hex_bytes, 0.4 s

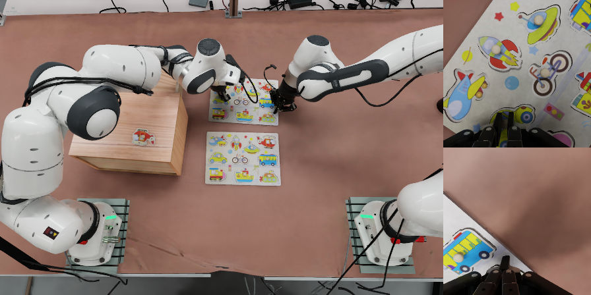R 210 1021 499, -22 95 -23, 70 -1 -71, 0. L -19 1021 571, 10 99 6, 52 0 -86, 12. Camera 1041, -2 95 31, 100 2 0

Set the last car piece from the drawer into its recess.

800800800800800800FFF80C80580D7E97F17EEAB6
